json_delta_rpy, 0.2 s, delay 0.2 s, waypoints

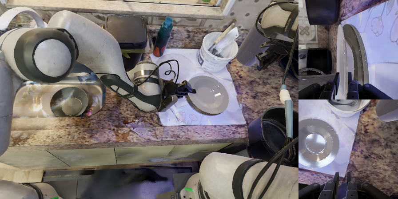R 413 -533 285, 2 -10 -99, 24 -96 10, 19. L 422 -320 71, 4 -95 -32, -1 32 -95, 20. Camera -16 0 844, 46 -13 -88, -7 -99 11

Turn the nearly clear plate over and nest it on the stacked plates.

{"right": {"position": {"x": -0.2, "y": 0.8, "z": 0.6}, "rotation": {"roll": -0.3, "pitch": -0.3, "yaw": 0.0}, "grip": 0.21}, "left": {"position": {"x": -2.1, "y": 1.3, "z": -3.2}, "rotation": {"roll": 0.7, "pitch": 0.1, "yaw": -0.2}, "grip": 0.21}}
